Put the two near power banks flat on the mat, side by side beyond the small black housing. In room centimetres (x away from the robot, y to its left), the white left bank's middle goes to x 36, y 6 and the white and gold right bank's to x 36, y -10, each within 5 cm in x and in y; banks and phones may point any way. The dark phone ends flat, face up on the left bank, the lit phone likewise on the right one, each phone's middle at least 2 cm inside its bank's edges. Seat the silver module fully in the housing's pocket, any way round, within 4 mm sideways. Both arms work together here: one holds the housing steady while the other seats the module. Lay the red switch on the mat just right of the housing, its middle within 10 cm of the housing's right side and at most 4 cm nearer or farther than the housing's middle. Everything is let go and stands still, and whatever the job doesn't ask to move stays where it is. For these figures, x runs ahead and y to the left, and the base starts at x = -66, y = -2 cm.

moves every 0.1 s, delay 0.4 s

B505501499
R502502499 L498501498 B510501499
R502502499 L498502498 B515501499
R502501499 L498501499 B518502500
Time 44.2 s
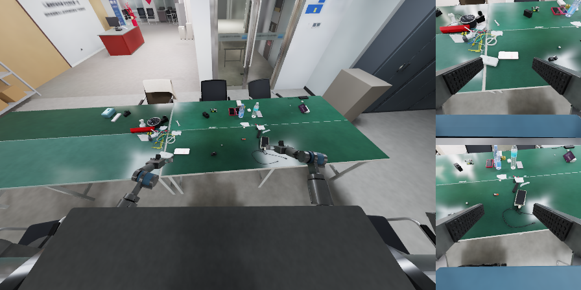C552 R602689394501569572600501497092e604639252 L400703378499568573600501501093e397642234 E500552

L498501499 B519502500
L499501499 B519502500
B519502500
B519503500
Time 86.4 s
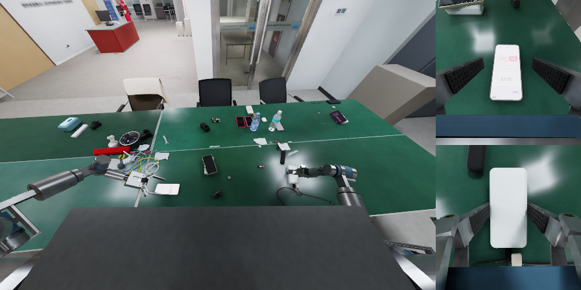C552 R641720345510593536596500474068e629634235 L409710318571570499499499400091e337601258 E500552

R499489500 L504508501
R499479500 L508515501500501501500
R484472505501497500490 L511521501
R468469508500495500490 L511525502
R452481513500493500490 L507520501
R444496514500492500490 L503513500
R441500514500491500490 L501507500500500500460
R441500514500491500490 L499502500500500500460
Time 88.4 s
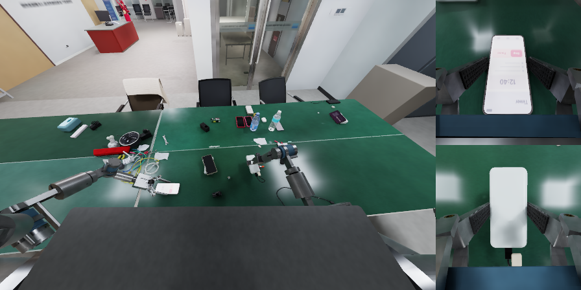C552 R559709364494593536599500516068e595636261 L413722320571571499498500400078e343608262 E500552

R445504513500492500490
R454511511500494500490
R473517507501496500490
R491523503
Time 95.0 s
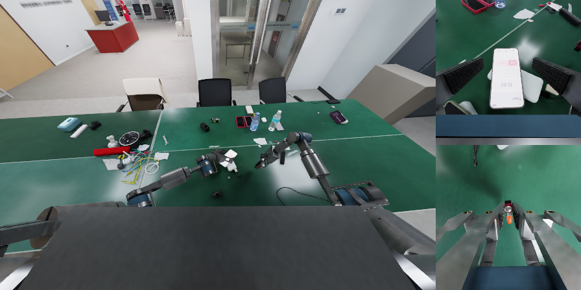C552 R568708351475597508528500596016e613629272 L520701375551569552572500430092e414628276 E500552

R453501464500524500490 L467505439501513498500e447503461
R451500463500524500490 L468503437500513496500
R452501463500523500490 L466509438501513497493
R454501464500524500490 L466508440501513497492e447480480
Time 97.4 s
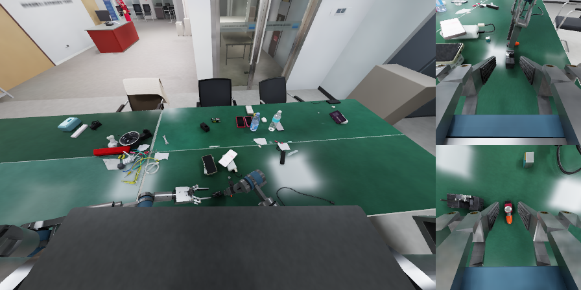C552 R519719314491597524594500535040e578641235 L485707307579557522526500404049e352621252 E500552

R500482500
R503476514501499500500
R507475527501497500500
R509486538500497501500
R510499542500497500500
R509501533500497500500
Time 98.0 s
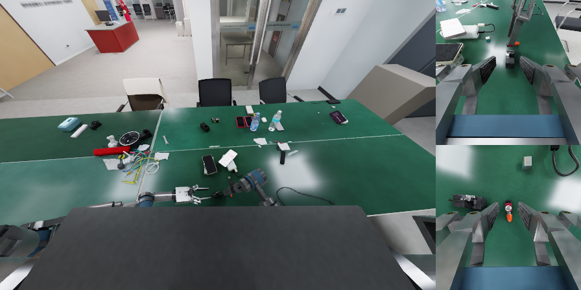C552 R520713316491597524593500536040e578641238 L485707307579557522526500404049e352621252 E500552

R505500521
R502501511
R500500504
hold
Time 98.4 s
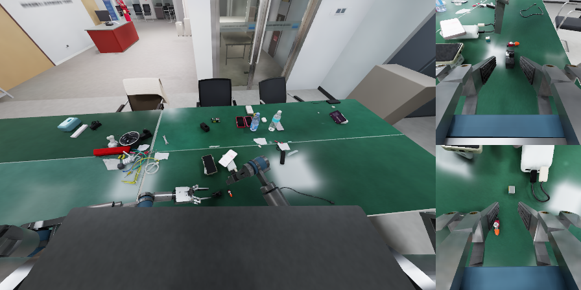C552 R523709331489596524591500541040e578639248 L485707307579557522526500404049e352621252 E500552

hold
R494504507 L503508499
R489508514500502500500 L506516497
R491512513 L511520498500499500500
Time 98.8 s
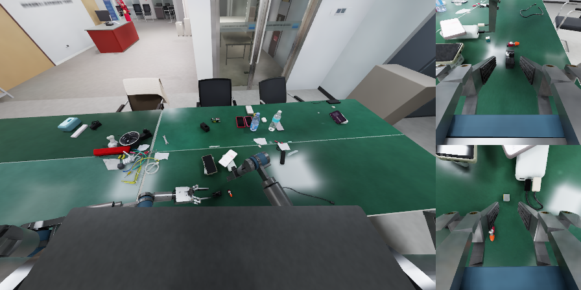C552 R524709334489597524591500541040e578638252 L485707307579557522526500404049e353622252 E500552

R494516507 L515522499e523521485
R497515503 L515516501e521517488
R499513501 L514510501497498499500
R500507500500500500460 L507505502500499500460
R500501500500500500460 L502501501500499500460
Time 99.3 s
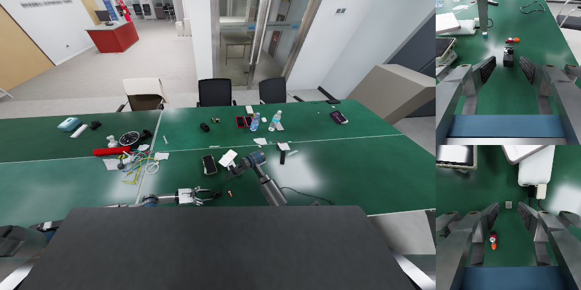C552 R521715338489597524592500540040e576637254 L489715307579557523526502403049e357626251 E500552

R500500500500500500474 L500501500500500500464
R500500500500500500485 L500500499500500500476
R500500500500500500485 L500500500500500500476
R500500500500501500485 L500501500500500500476e499499503
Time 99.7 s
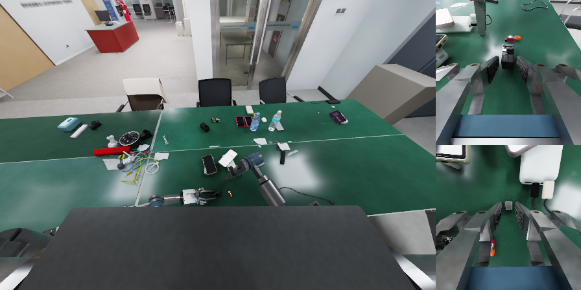C552 R520718338489597524592500540016e576637254 L493717307579557523528500404025e363630248 E500552

hold
Re504500503
Re504500503
hold
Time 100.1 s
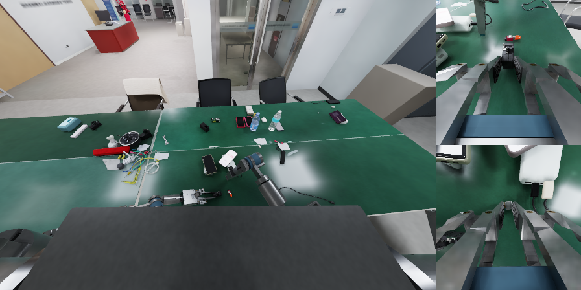C552 R520718338489597524592500539016e576637254 L493717307579556523528499404025e363630248 E500552

hold
hold
hold
R500492500
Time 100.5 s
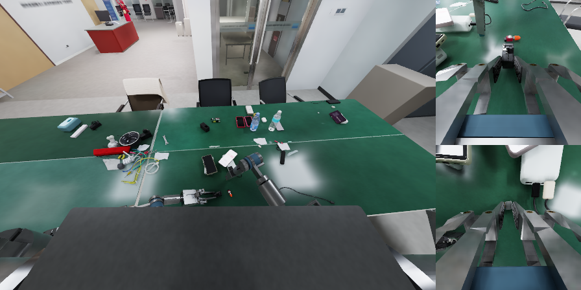C552 R520718338489597524592500539016e576637255 L493717307579557523528499404025e363630248 E500552

R500483500
R494477488
R488474477500502500490
R481486464500503500490
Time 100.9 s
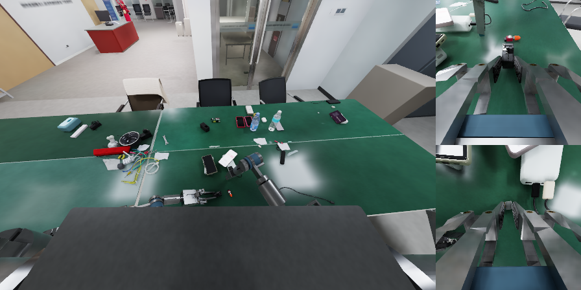C552 R520717338490597524592500539016e576637254 L493717307579557523528499404025e363630248 E500552

R476498454500503500490
R475502452500503500490e494504472
R476503451500504500490e495503474
R478502455500503500490
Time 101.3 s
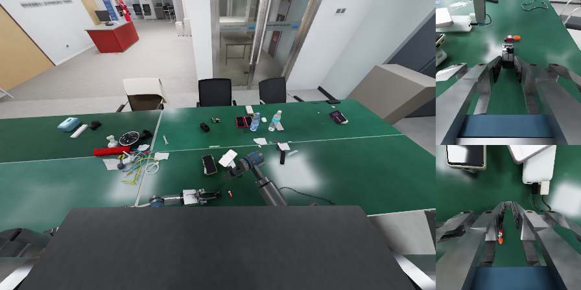C552 R516707330490596525593500536016e574638250 L493717307579557523528499404025e363630248 E500552

R479502459500502500490
R485501471
R490501481500501500490e499500497
R495500491e501501503
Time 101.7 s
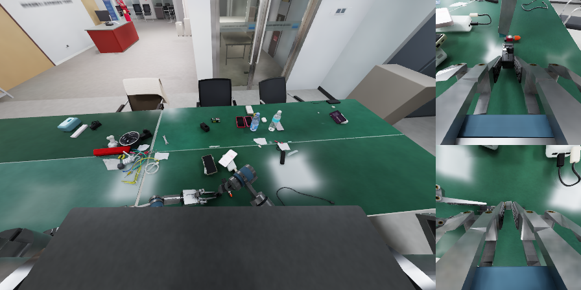C552 R506709310491596525595501531016e571639239 L493717307579556523528499404025e363630248 E500552

R499500498
hold
hold
hold
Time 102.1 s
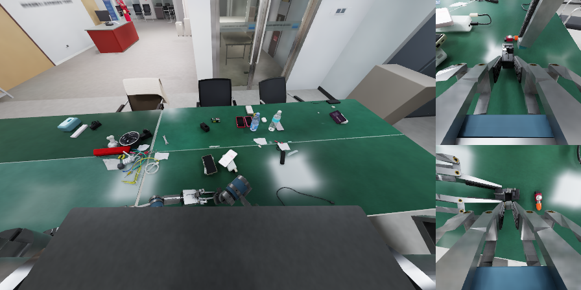C552 R501709300492596525596501529016e569639233 L493717307579556523528499404025e363630248 E500552

R500501504500503500490
R499502507500507500490
R498502509500508500490
R498502510500508500490e495498514
R499504509500506500490e499499516
R499506507500504499490
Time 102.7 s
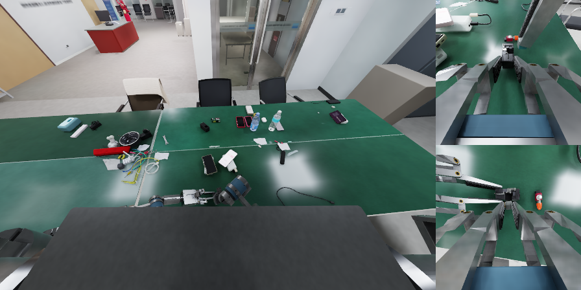C552 R501709302493596525597500524016e569639235 L493717307579557523528499404025e363630248 E500552

R500507504
R499507502
R499507502e506501509
R499505502e507501512
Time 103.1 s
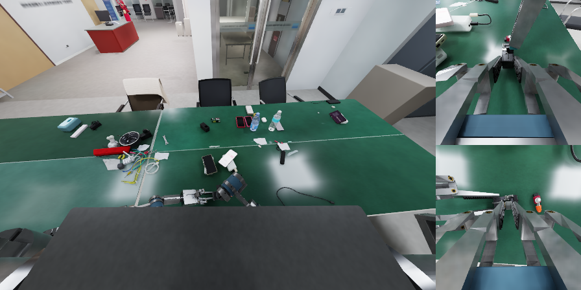C552 R501711305496597526599500514016e567638239 L493717307579557523528499404025e363630248 E500552

R501503503
hold
hold
hold
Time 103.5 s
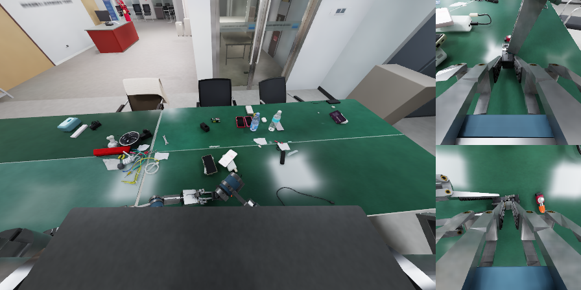C552 R500713306496596526599500514016e567638241 L493717307579557523528499404025e363630248 E500552

R500500500500500500514
R500500500500500500510
R500500500500500500508
hold
hold
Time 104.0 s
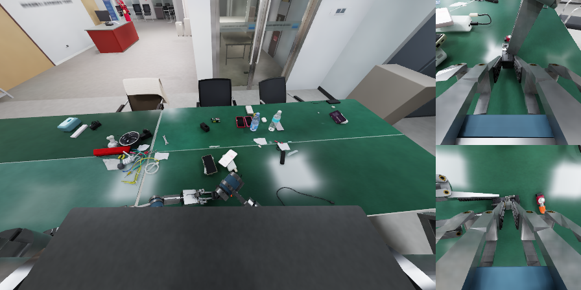C552 R500713306496597526599500514017e568638242 L493717307579557523528499404025e363630248 E500552

hold
R500494498
R501487496500498500500
R503492489500493500483
R505500482500488500483
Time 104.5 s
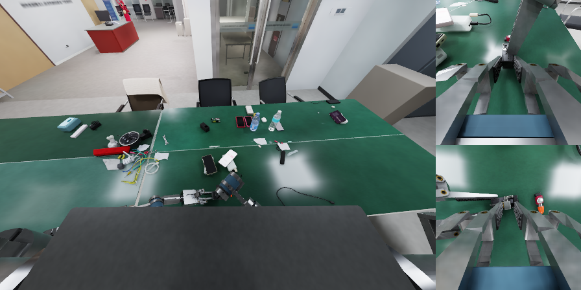C552 R501714306497597526599499514023e568638242 L493717307579557523528500404025e363630248 E500552

R505510487499492500485e519505500
R503517493499497500500e513503503
R502512502
R499505506
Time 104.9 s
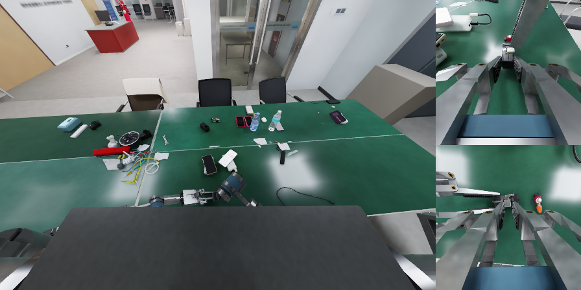C552 R501711303494596526597500524002e571639241 L493717307579557523528499404025e363630248 E500552

R498501507
R498500507
R499500504
hold
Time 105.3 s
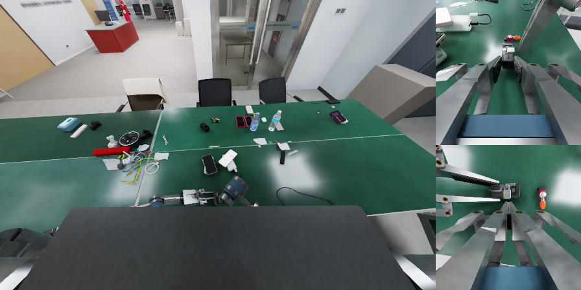C552 R502715302493597525596500526000e574640242 L493717307579557523528499404025e363630248 E500552

Re503500504
Re503500504
hold
hold
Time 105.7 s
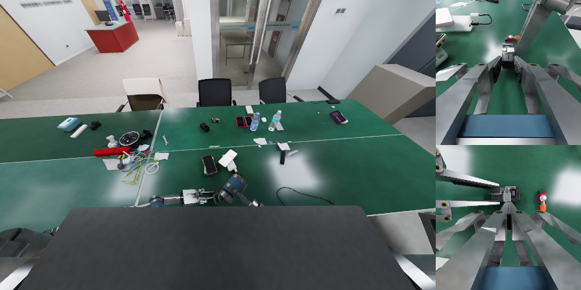C552 R501715303493597524596500526000e574640243 L493717307579557523529499404025e363630248 E500552

hold
R502496495 L500500500500500500524
R503490489 L500500500500500500524
R504478491500500500514 L493495498500500500521
